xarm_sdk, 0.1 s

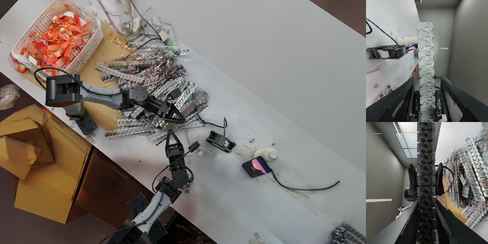R 287 -59 227, 38 93 -2, -2 -1 -100, 30. L 351 -38 226, 47 -88 -1, 1 0 100, 52. Camera 251 -194 1323, 9 13 -99, 83 -56 0
right.set_servo_cartesian([287.3, -58.9, 227.3, -91.0, 0.9, -22.3])
right.set_gripper_position(258)
left.set_servo_cartesian([351.3, -37.8, 226.1, 90.4, 0.4, 28.2])
left.set_gripper_position(448)

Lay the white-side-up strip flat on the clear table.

right.set_servo_cartesian([280.5, -90.6, 223.5, -92.2, 0.5, -21.8])
right.set_gripper_position(0)
left.set_servo_cartesian([347.7, -11.2, 220.9, 92.2, 0.2, 28.1])
left.set_gripper_position(229)
